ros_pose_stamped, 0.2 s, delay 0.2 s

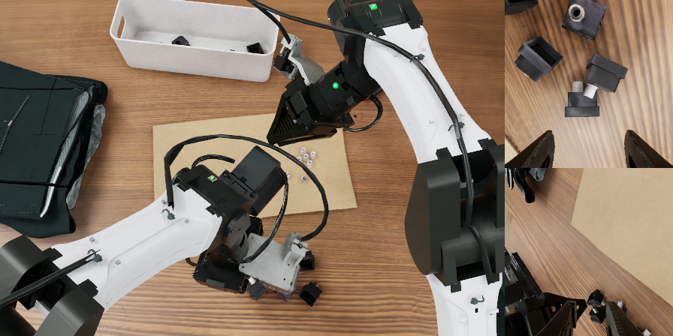R 401 -25 157, -22 67 -71, 35 -63 -70, 22. L 239 34 63, -3 -10 -99, -96 27 1, 46. Camera 6 -7 910, 42 2 -91, 1 -100 -2
right_pose: {position: {x: 0.4015, y: -0.0252, z: 0.1568}, orientation: {x: -0.901, y: -0.210, z: 0.036, w: 0.378}}
right_gripper: {position: 0.0222}
left_pose: {position: {x: 0.2390, y: 0.0341, z: 0.0625}, orientation: {x: 0.602, y: -0.797, z: 0.029, w: 0.043}}
left_gripper: {position: 0.0458}

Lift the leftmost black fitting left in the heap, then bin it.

right_gripper: {position: 0.0233}
left_pose: {position: {x: 0.2465, y: 0.0332, z: 0.0376}, orientation: {x: 0.613, y: -0.790, z: -0.005, w: 0.001}}
left_gripper: {position: 0.0463}
